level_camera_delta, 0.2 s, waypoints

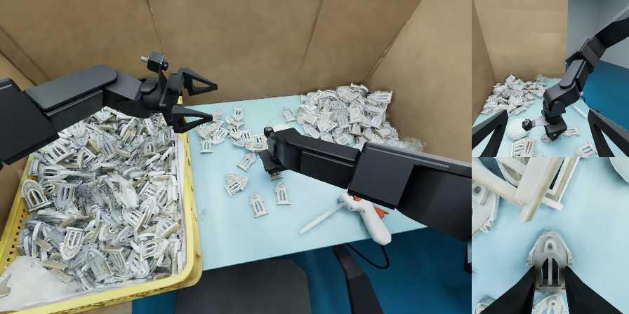R 123 615 310, 1 100 2, 97 -1 26, 31. L -59 333 335, 100 0 -6, -6 -1 -100, 90. Base. Camera 635, 0 86 50, 100 1 0

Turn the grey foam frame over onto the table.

R501502500500500500489 L500500500500500500501 B500500500
